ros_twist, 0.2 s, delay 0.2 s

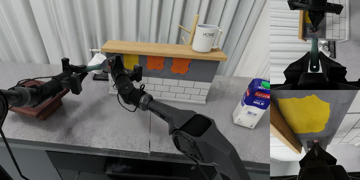R 520 156 189, 90 43 3, 3 2 -100, 0. L 456 281 189, 91 -41 0, -2 -3 -100, 27. Camera -103 -1 503, 81 8 -58, 11 -99 2

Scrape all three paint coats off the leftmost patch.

right_twist: {linear: {x: 0.000, y: -0.078, z: 0.001}, angular: {x: 0.01, y: -0.02, z: -0.11}}
right_gripper: {position: 0.000}
left_twist: {linear: {x: 0.016, y: -0.079, z: 0.015}, angular: {x: 0.01, y: 0.02, z: -0.10}}
left_gripper: {position: 0.000}
